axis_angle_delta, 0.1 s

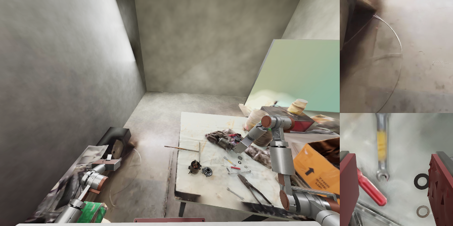R 515 -451 146, 17 5 -98, 60 -80 6, 32. L 550 420 -15, 75 1 -66, -1 -100 -3, 84. Base. Camera 58 -2 801, 80 0 -61, -1 -100 0

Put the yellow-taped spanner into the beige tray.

right position: 1.1 1.3 -1.1; rotation: 0.74 -0.07 0.67 4.3
left position: 0.0 0.0 0.0; rotation: -0.74 0.53 0.40 0.1
base: 0.0 0.0 0.1
